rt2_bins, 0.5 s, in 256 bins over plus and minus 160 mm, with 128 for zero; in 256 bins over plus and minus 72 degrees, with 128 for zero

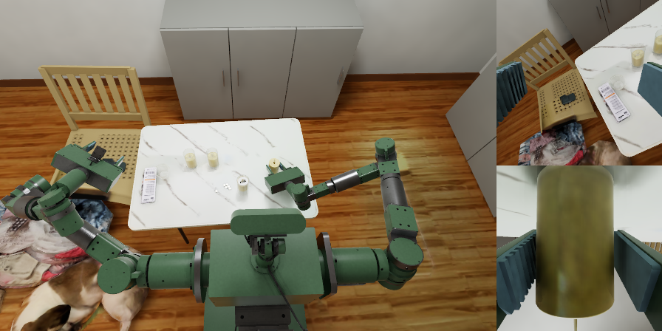R 512 -94 44, 85 31 -43, -34 94 0, 51. L 337 464 440, 81 -2 -59, -33 -84 -43, 86. Camera -178 49 1212, 51 -2 -86, -3 -100 1

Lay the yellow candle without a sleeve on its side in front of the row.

0 127 130 128 128 128 128 146 128 128 128 128 128 128 0
